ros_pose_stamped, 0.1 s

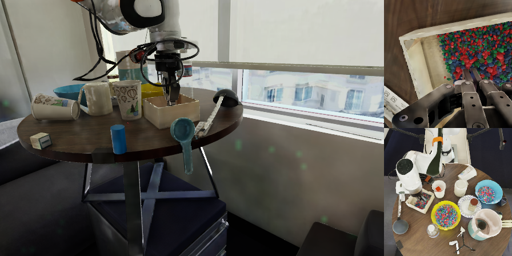R 572 -162 35, -2 -2 -100, 59 81 -3, 6. Camera 55 -603 234, 76 54 -36, 57 -82 -3
pose: {position: {x: 0.5723, y: -0.1618, z: 0.0353}, orientation: {x: -0.310, y: -0.951, z: 0.014, w: 0.005}}
gripper: {position: 0.0060}

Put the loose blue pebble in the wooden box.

pose: {position: {x: 0.5742, y: -0.1575, z: 0.0366}, orientation: {x: -0.309, y: -0.951, z: 0.002, w: 0.000}}
gripper: {position: 0.0001}
